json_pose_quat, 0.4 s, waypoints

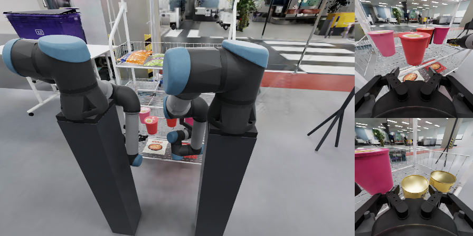R 565 -158 -507, 72 -60 -36, -64 -77 0, 85. L 459 251 -489, 81 -42 -41, -47 -88 -1, 85. Camera -466 -144 323, 82 12 -57, 14 -99 0
{"right": {"position": [0.565, -0.158, -0.507], "rotation": [0.192, 0.775, -0.279, 0.533], "gripper": 0.085}, "left": {"position": [0.459, 0.251, -0.489], "rotation": [0.128, 0.814, -0.204, 0.529], "gripper": 0.085}}

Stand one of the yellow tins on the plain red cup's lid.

{"right": {"position": [0.566, -0.161, -0.509], "rotation": [0.194, 0.776, -0.279, 0.531]}}
